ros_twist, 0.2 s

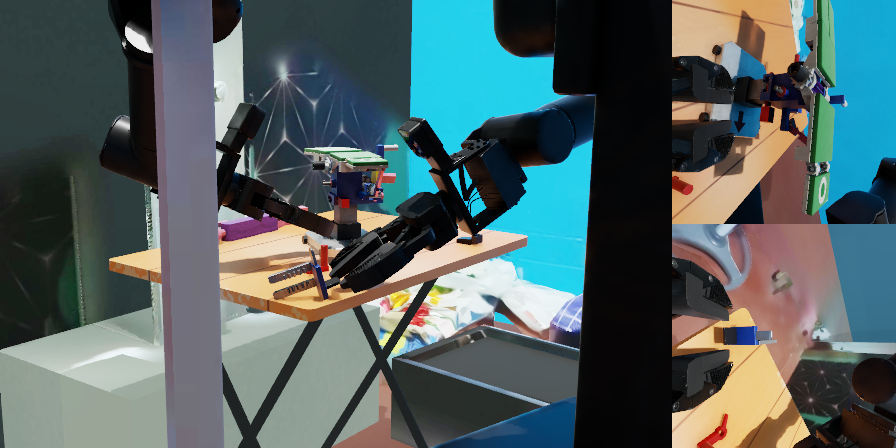R 159 193 24, 30 81 -50, 94 -35 0, 36. L 354 87 48, -12 -90 -42, -99 14 -1, 20. Camera -696 858 311, 78 -60 -20, -61 -79 0

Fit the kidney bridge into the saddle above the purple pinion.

right_twist: {linear: {x: 0.008, y: 0.011, z: -0.009}, angular: {x: 0.00, y: 0.00, z: 0.00}}
right_gripper: {position: 0.035}
left_twist: {linear: {x: 0.000, y: 0.000, z: 0.000}, angular: {x: 0.00, y: 0.00, z: 0.00}}
left_gripper: {position: 0.020}
